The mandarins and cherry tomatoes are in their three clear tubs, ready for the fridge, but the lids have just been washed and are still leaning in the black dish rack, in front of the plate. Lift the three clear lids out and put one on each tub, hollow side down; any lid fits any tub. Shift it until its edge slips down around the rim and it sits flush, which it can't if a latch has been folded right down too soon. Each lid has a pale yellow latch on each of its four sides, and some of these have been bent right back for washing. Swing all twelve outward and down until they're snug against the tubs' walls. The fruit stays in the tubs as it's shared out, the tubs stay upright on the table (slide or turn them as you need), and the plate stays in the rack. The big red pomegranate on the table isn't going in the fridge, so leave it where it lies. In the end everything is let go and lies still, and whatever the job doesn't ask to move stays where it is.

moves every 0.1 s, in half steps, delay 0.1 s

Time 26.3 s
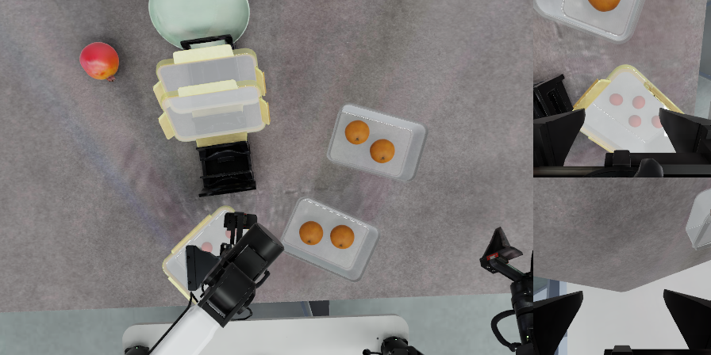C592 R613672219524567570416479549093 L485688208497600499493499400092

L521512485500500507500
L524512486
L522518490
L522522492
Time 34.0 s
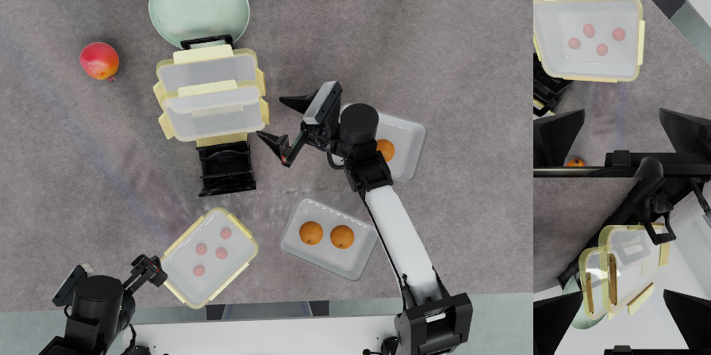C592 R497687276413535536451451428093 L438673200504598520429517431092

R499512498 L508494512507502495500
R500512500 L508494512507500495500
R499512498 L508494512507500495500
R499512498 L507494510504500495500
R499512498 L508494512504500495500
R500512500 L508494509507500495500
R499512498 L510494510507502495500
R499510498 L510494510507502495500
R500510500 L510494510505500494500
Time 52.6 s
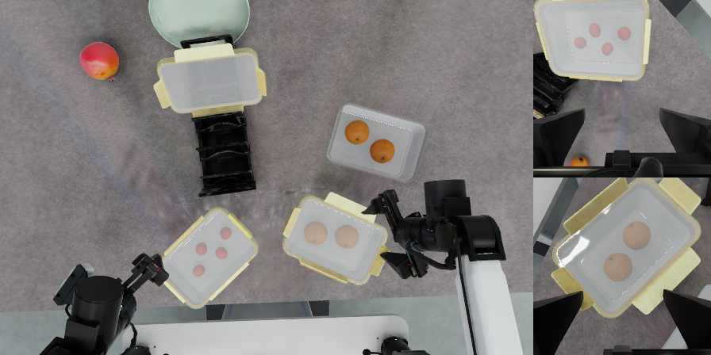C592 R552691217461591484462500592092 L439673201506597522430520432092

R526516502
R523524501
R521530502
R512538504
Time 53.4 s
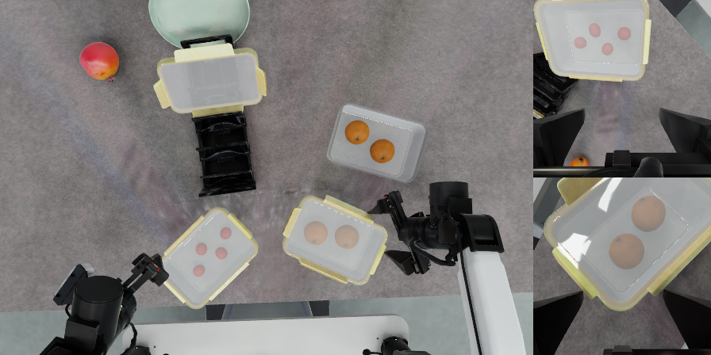C592 R556702215461591484461499592092 L439673201506597522430520432092

R481522486
R477520499
R472518505
R474516508
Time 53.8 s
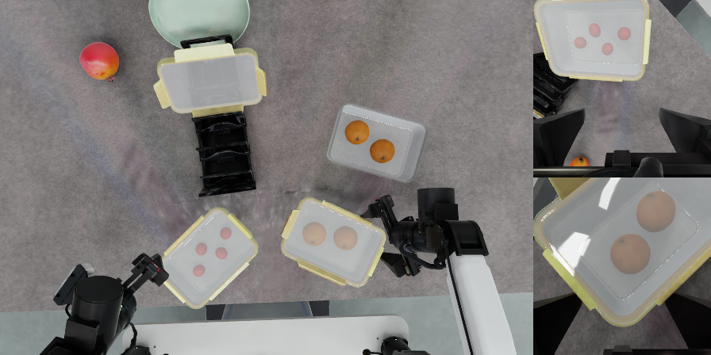C592 R553706214463592485461499592092 L439673201506597522430520432092

R480512509
R486506507
R490502507
R492498506
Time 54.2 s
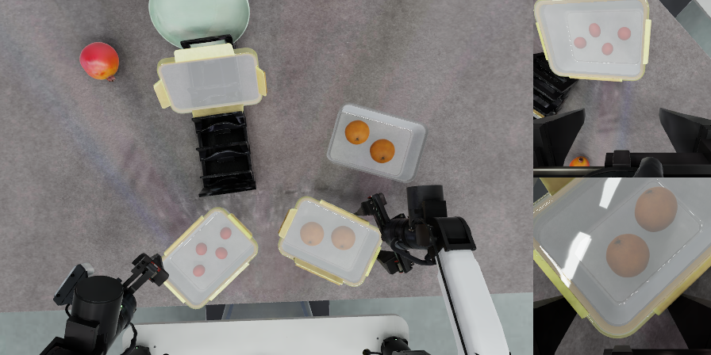C592 R551708215463592484461500592092 L439673201506597522430520432092

R492498506
R492498506
R492498506
R492498506
R493498505
R495498503
hold
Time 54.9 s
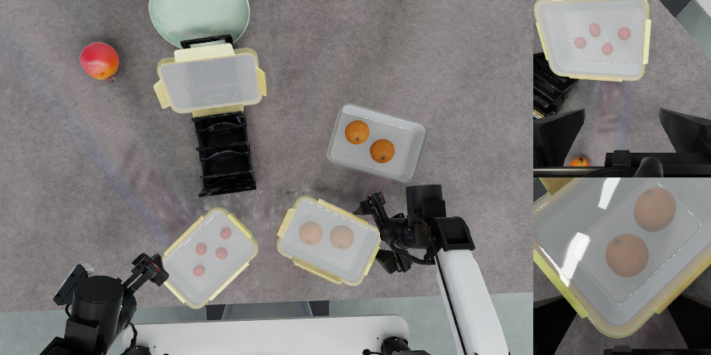C592 R550708215462591485461499592092 L439673201506597522430520432092

hold
R504494502
R508490504
R517472507
R527458508
R526432502
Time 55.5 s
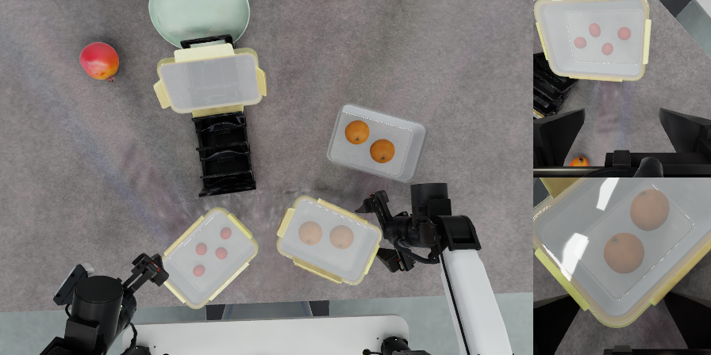C592 R552705217461591486462498592092 L439673201506597522430520432092

R518414495497496495500
R483410490495492482500
R458418485491490470500
R424438482496492456500
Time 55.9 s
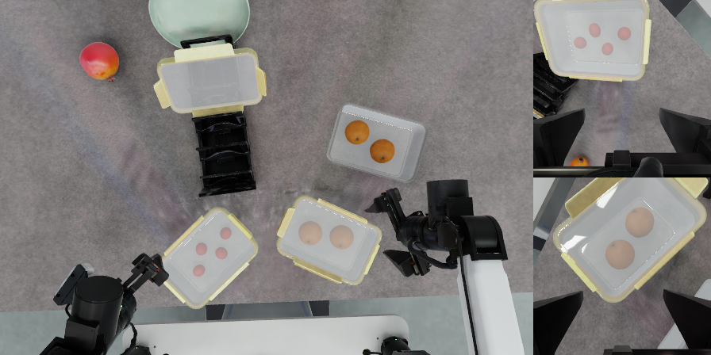C592 R549687218468594485457501590092 L439673201506597522430520432092

R411456484503496444500
R403480487515502444500
R405494493524506447500
R418510498529512458500
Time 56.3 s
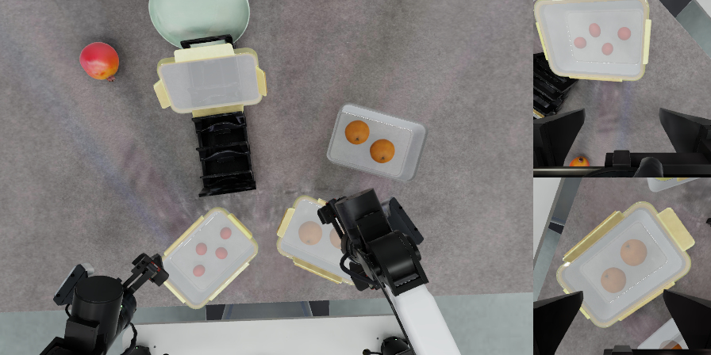C592 R530682216495599489454507589092 L439673201506597522430520432092

R429524503532514466500
R454534507526514477500
R474540511520510486500
R489534505510506490500
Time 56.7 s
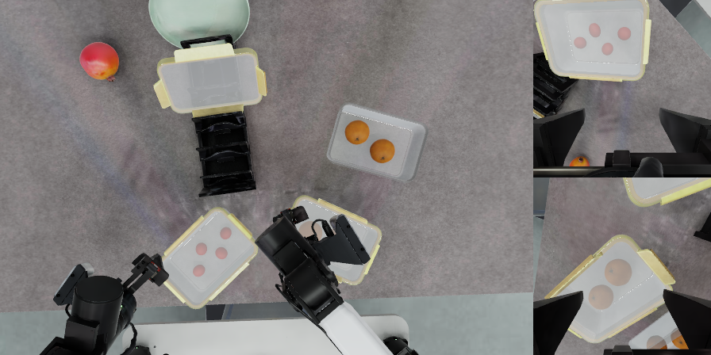C592 R516688215512599506460500592092 L439673201506597522430520432092

R489528498505502494500
R488518489504502495500
R486512483504502495500
R485510481503500493500
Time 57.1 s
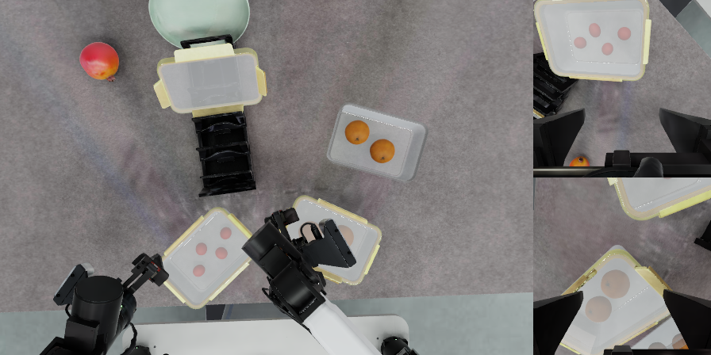C592 R512691213513599508461498592092 L439673201506597522430520432092

R482510481
R481516484
R480520485
R485528493
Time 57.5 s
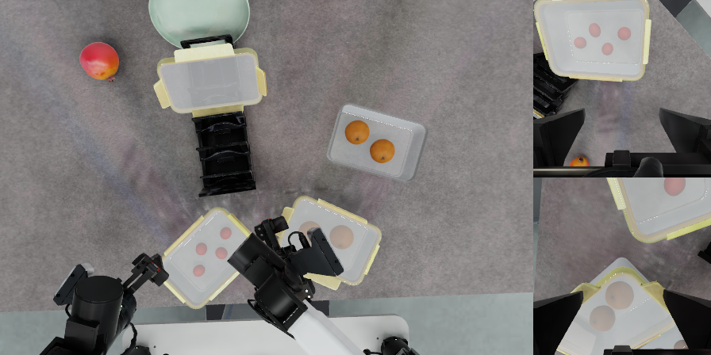C592 R507694209514599508460498592092 L439673201506597522430520432092

R494538499
R506542505
R512542511
R518536519
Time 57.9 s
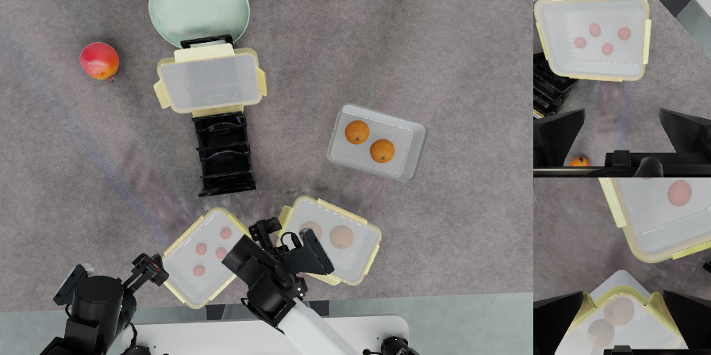C592 R506700209514599508461498592092 L439673201506597522430520432092

R523532523
R527528515
R532526504
R530520498
